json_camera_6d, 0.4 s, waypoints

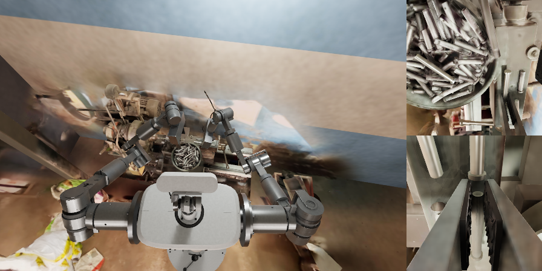R 1 49 1371, -23 46 86, -15 85 -50, 7. L -135 24 1256, 7 52 85, 19 -85 50, 94. Camera 1414, 1 -51 -86
{"right": {"position": [0.001, 0.049, 1.371], "rotation": [0.961, 0.247, 0.124, -0.154, 0.852, -0.501], "gripper": 0.007}, "left": {"position": [-0.135, 0.024, 1.256], "rotation": [-0.980, -0.123, 0.155, 0.186, -0.845, 0.501], "gripper": 0.094}}

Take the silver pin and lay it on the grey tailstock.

{"right": {"position": [0.001, 0.051, 1.375], "rotation": [0.961, 0.246, 0.123, -0.155, 0.852, -0.499], "gripper": 0.000}, "left": {"position": [-0.135, 0.024, 1.256], "rotation": [-0.980, -0.123, 0.155, 0.186, -0.845, 0.501], "gripper": 0.094}}
